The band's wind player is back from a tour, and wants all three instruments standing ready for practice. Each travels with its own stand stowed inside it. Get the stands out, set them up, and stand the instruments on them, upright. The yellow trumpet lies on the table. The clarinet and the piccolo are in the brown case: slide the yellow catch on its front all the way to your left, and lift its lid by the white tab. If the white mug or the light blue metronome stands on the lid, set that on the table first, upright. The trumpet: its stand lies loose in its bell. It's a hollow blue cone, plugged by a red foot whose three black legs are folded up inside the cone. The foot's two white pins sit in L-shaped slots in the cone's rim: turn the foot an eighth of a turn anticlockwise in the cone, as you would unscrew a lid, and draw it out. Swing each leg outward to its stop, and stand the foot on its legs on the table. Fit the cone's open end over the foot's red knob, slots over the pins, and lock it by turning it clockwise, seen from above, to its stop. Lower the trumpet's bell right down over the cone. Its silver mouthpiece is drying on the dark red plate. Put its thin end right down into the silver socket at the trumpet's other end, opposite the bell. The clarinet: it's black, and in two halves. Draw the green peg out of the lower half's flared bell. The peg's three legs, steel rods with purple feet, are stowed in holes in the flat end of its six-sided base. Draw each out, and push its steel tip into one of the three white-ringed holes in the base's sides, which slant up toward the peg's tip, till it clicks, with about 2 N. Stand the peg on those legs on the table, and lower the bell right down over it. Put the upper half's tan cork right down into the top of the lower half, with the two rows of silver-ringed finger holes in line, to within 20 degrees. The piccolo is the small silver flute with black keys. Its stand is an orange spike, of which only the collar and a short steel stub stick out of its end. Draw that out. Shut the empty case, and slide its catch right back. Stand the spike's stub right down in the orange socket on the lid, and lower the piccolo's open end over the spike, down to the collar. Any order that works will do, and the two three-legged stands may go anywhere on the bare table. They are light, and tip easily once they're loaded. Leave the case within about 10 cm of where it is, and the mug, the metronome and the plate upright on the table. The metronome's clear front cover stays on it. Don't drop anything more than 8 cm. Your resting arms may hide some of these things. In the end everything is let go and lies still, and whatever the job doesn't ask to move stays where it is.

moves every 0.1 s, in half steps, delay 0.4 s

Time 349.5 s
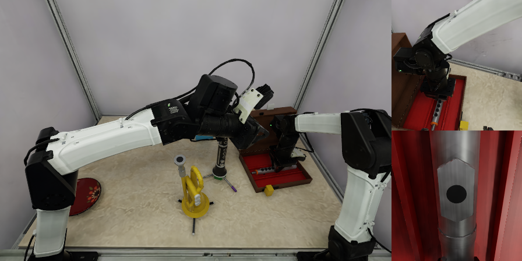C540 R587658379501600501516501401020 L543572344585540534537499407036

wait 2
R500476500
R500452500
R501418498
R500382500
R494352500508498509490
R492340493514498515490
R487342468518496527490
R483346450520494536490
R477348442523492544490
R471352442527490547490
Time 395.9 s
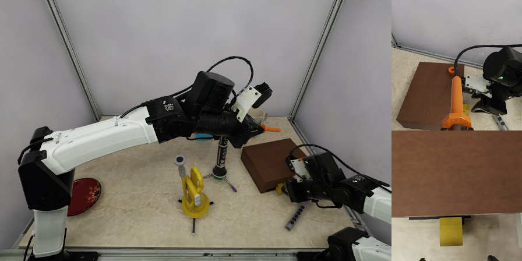C540 R581644349486581557598502522045 L541571343585541533536500407009

R496498499
hold
hold
hold
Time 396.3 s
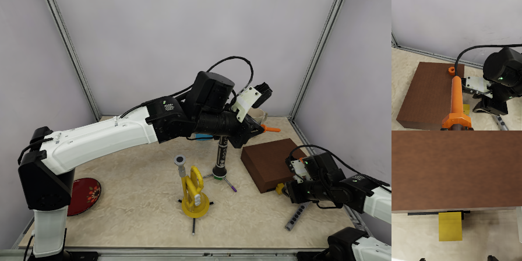C540 R581644349486582556598502522045 L541571343585541533536500407009

hold
R491514509
R486524516502496501500
R484528522
R488530523
R492532518
R495528515
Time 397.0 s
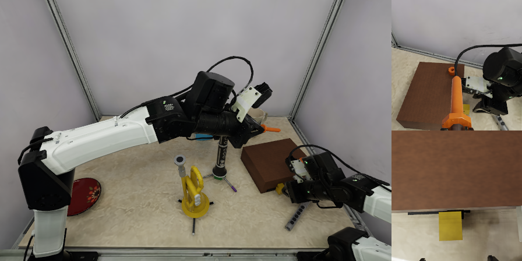C540 R581645349486582555597502522045 L541571343585541533536500407009

R496524511
R497524509
R499526508
R499530508
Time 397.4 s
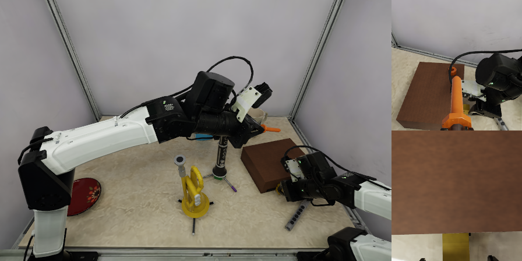C540 R579648352486582555597502523045 L541571343585541533536500407009

R500530506
R501524503
R502518501
R505514497
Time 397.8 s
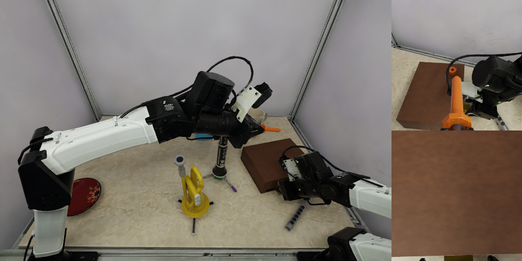C540 R578650354485582555597502523045 L541571343585541533536500407009

R506514496
R506516494
R504516493
R504514493
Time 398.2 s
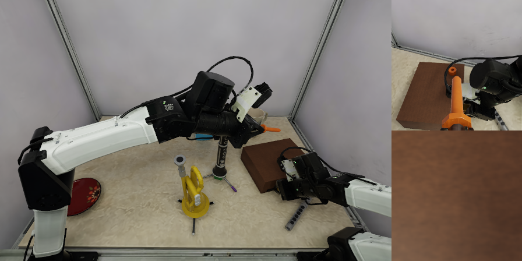C540 R578651355485582556597502523045 L541571343585541533536500407009

R503506497
hold
hold
hold
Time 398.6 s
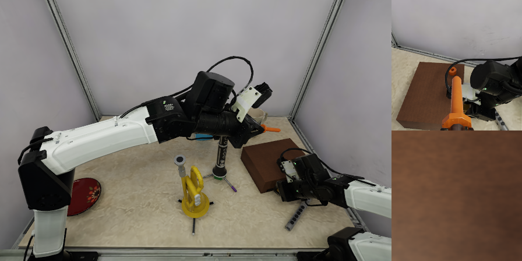C540 R578653354485582555597502524045 L541571343585541533536500407009

hold
hold
hold
R500502500498502499467
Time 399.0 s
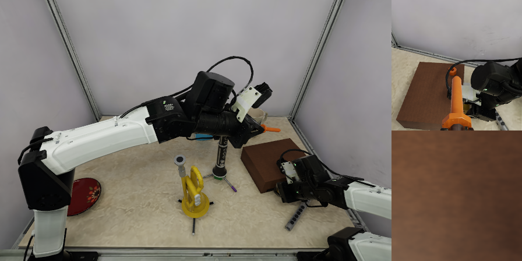C540 R578653354485582556597502524045 L541571343585541533536500407009

R501502498498502499467
R500502500498502499479
R498502499497500501493
R498502499497500501493
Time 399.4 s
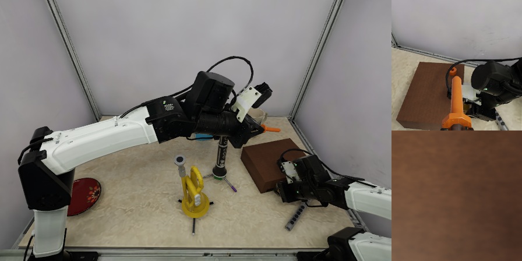C540 R578653354484581556597502524039 L541571343585541533536500407009

R498502499497500501493
R496508499
R496514499
R498516499
R502516501
R505512504
R505512504
R509512503
R509512503
R514512503
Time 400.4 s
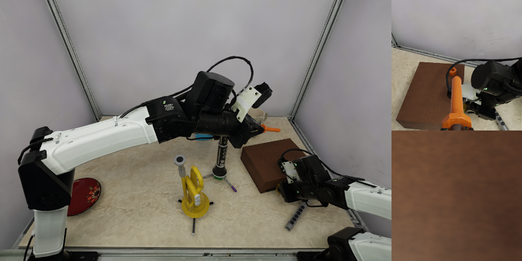C540 R579653354485581556597501523020 L541571343585541533536500407009

R512514502
R511514499
R509516497
R508514496
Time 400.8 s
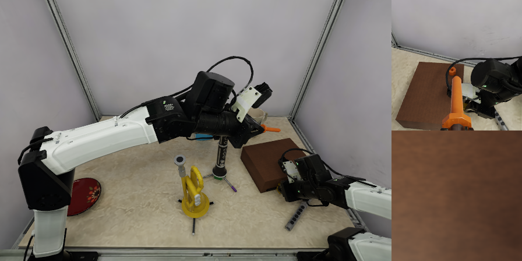C540 R579653355484581556597502524020 L541571343585541533536500407009

R508516496
R508516496
R508516496
R508516496
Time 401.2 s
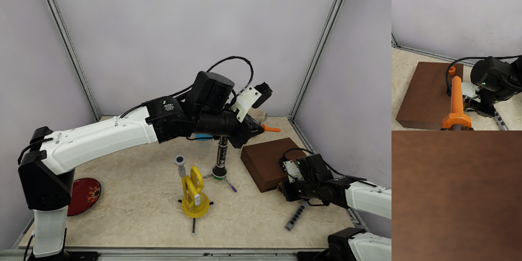C540 R580653355484581557597502525020 L541571343585541533536500407009

R508514496
R508516496
R508516496
R508516496
R503508499
R498498499
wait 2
R502502501497504497522
R502502501497504497522
R502500501499504497517
R501492503
R503490505
R502490507
R504474495
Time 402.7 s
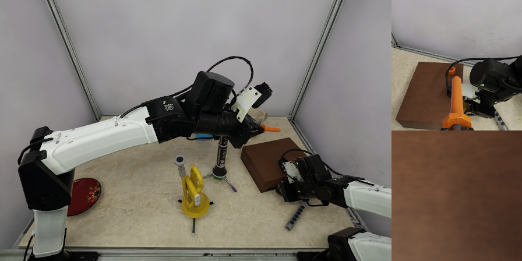C540 R580654355484582555597503524041 L541571343585541533536500407009

R506458483
R507450473502498501500
R509454465
R510474463492498497500
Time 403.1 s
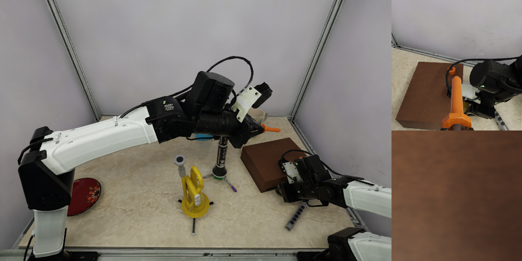C540 R580654354485582555597502523041 L541571343585541533536500407009

R510490463489498496500
R508502471489498496500
R504506480491498497500
R502506488494498498500
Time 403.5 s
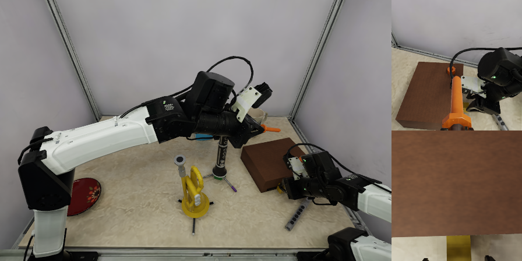C540 R580644353484579559597502523041 L541571343585541533536500407009

R500504494
hold
hold
hold
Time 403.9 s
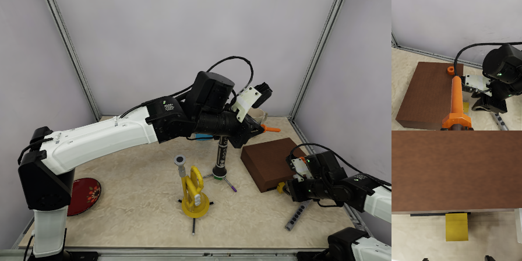C540 R581643349485581556597502523041 L541571343585541533536500407009

R492470497491508514495
R489440494485518527495
R482400492475528542500
R478388482465536554500
R475390468457538559500
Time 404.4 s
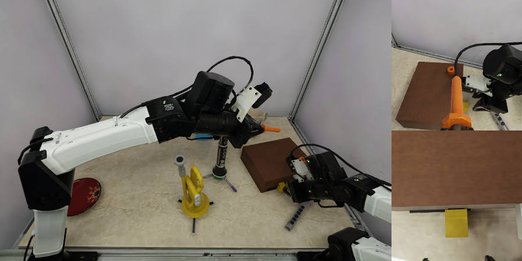C540 R582643349485582555597502523040 L541571343585541533536500407009

R472396459449538563500
R467398453447538565500
R467398453446538566500
R465394454446538568500
